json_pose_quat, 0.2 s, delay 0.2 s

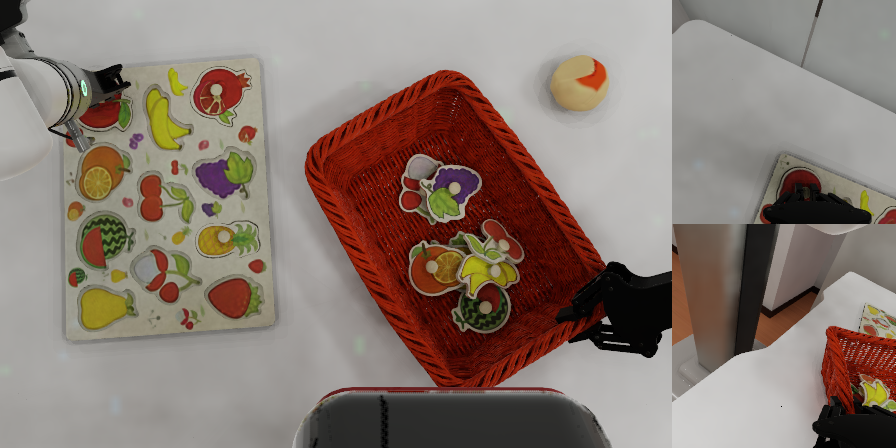R 174 -174 80, -19 72 -67, 81 51 31, 14. L 418 310 24, 27 7 -96, 41 -91 5, 11. Camera 139 39 851, 17 2 -99, 1 -100 -2
{"right": {"position": [0.174, -0.174, 0.080], "rotation": [0.264, -0.388, -0.827, -0.310], "gripper": 0.014}, "left": {"position": [0.418, 0.310, 0.024], "rotation": [0.004, -0.967, -0.212, -0.143], "gripper": 0.011}}

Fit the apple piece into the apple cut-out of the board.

{"right": {"rotation": [0.263, -0.388, -0.827, -0.310], "gripper": 0.010}, "left": {"position": [0.418, 0.309, 0.022], "rotation": [0.004, -0.966, -0.215, -0.143], "gripper": 0.026}}
